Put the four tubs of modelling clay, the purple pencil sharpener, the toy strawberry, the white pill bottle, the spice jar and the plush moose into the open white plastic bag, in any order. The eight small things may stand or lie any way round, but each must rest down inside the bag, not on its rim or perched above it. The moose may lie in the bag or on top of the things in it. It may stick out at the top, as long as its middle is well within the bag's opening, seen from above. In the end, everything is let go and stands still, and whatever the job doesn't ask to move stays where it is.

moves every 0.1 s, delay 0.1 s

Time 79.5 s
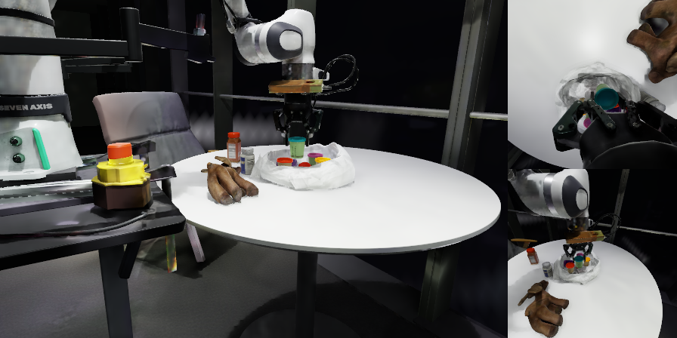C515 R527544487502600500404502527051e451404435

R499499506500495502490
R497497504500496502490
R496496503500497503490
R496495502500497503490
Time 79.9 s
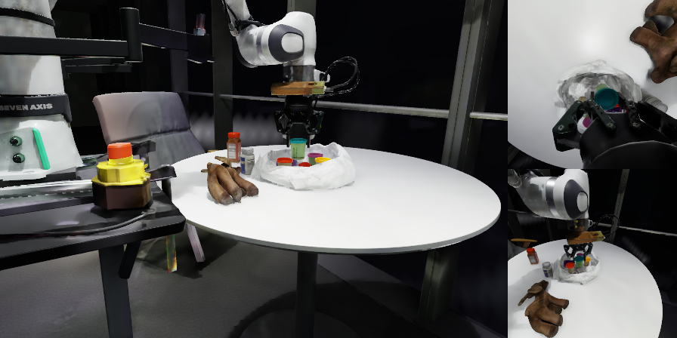C515 R528545488502600500403502525051e452405435

R496495502500498503490
R497495502
R497496501
R498497499
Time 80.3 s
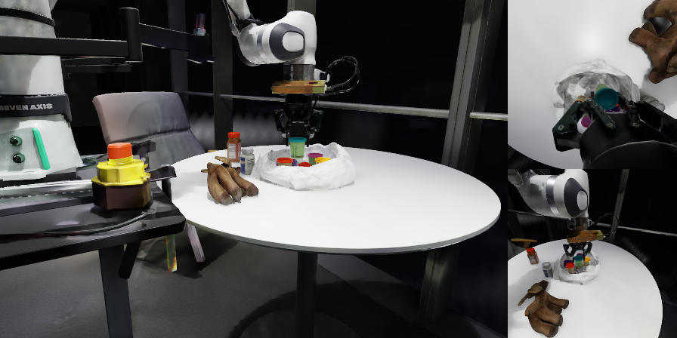C515 R528544488501600499403501523051e452405435

R498498498
R498499499
R498499500
R498499501
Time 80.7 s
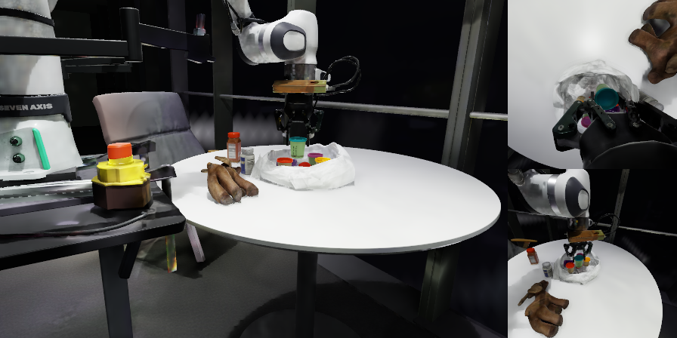C515 R528544488500600500403500523051e452405434

R498499501
R498499500
R498499500
hold
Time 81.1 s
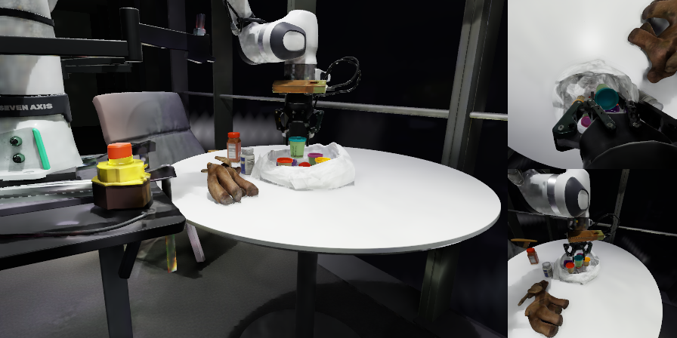C515 R527544488499600500403499524051e452405434

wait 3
R498513499
R498528499499501499490
R499540499
R503550501
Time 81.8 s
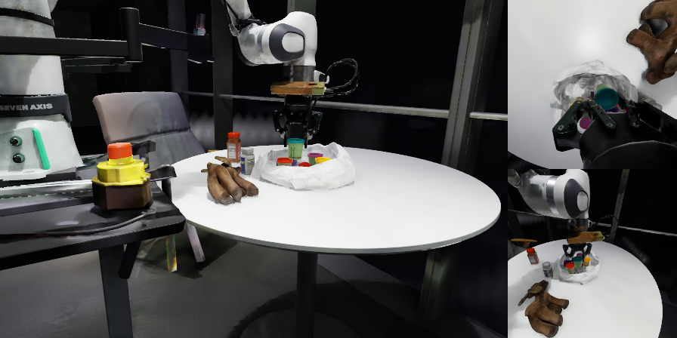C515 R525547488498600499403498524051e453407435

R506550501
R509546502500501497490
R512532503500501497490
R514521504500501496490
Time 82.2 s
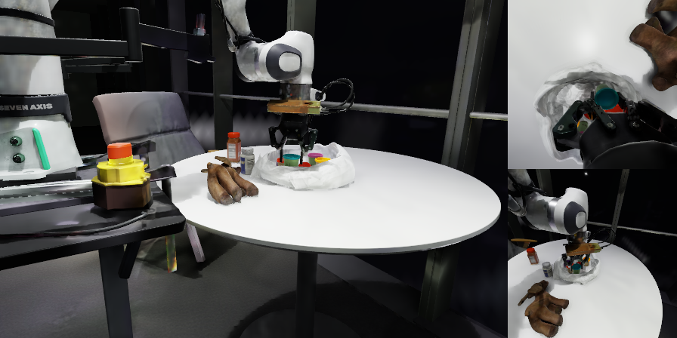C515 R523559487497600500403497524051e456412437

R515513504500501496490
R514510503500501496490
R513509503499501496490
R512510502499501496490
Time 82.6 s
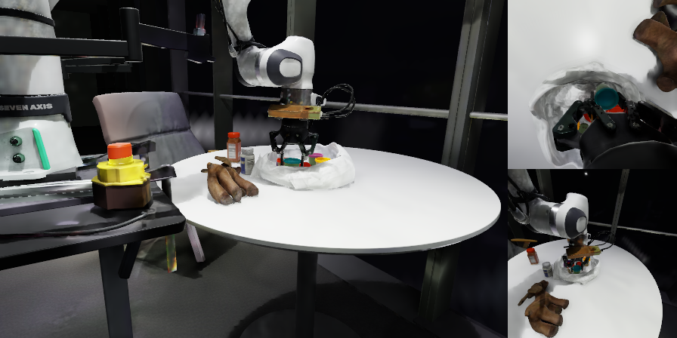C515 R524560487497600500403497524051e457414437

R511510502499501496514
R510510502499501497510
R508496502499501497510
R506480502
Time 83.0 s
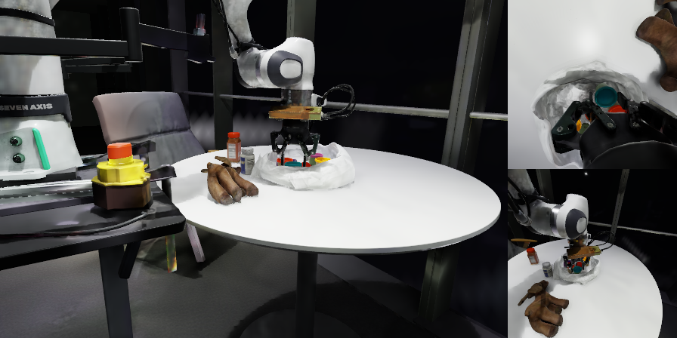C515 R525561488499600500403499525061e457414438

R498466504500507499500
R490455505499514499500
R478455508499518501500
R467458509499520502500
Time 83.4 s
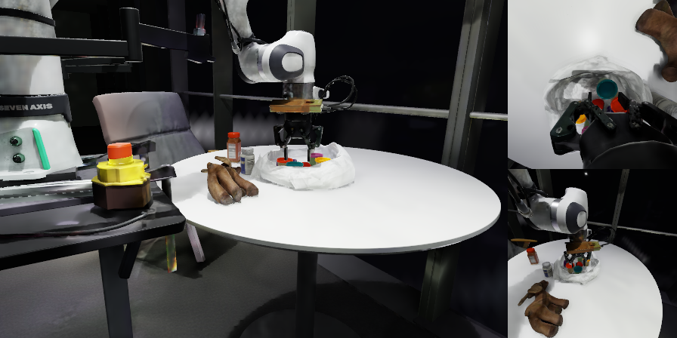C515 R528555491502600501405502532061e455412438

R458469511499522503524
R453479512499523503524
R449487514499524503521
R448491515499525503512
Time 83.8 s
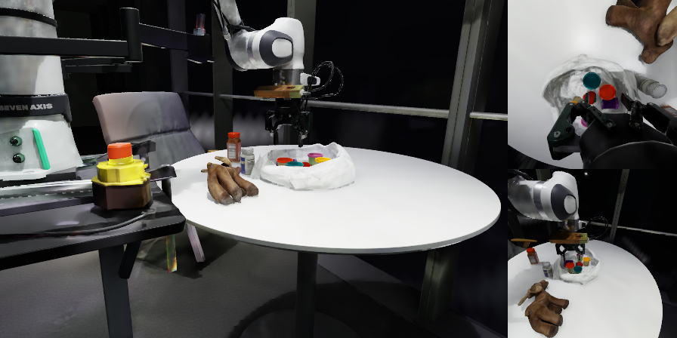C515 R518547498502600500415501553082e448405442

R449493517499526502500
R451493518500527501500
R454493516500525501500
R459492513501522501500
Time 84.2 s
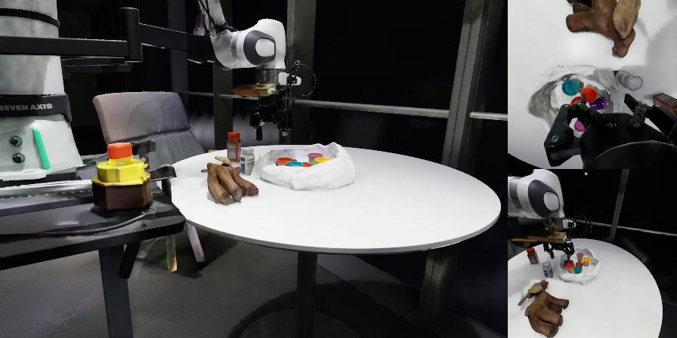C515 R505547506501600499431501572085e442403447

R465492509501519501500
R476492502501514501500
R479493500501512501500
R482493499501510501500
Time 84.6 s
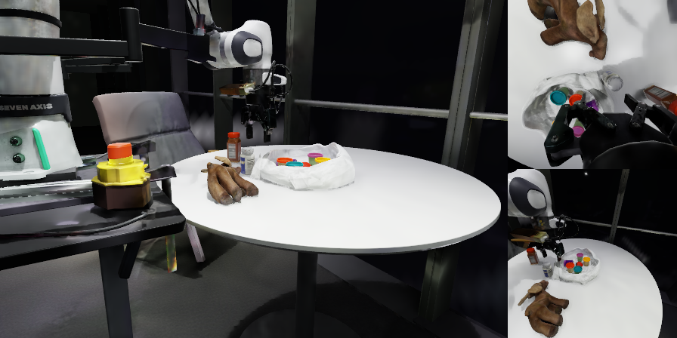C515 R499547510501600499442501581085e439401449

R482494499500509501500
R481494500500508501500
R482494500501508501500
R482494500501507501500
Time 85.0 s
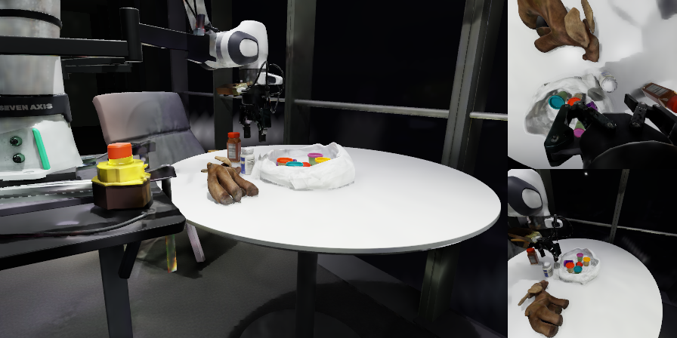C515 R496547512501600499448501586085e437401451

R483494499501507501500
R484494498500507501500
R486494497500505501500
R489494495501504502500
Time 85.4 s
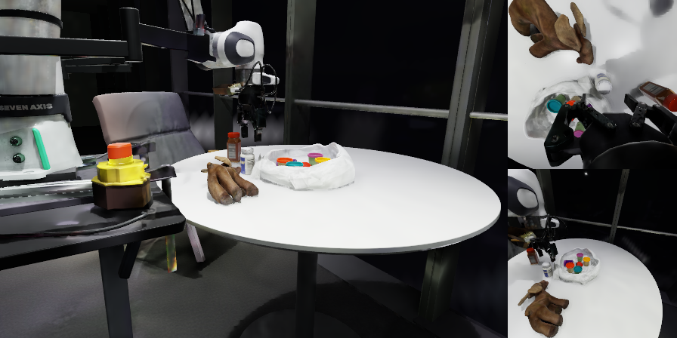C515 R493547514501600499454502589085e435400452

R491494494501502502500
R492494493
R492494493
R492494493
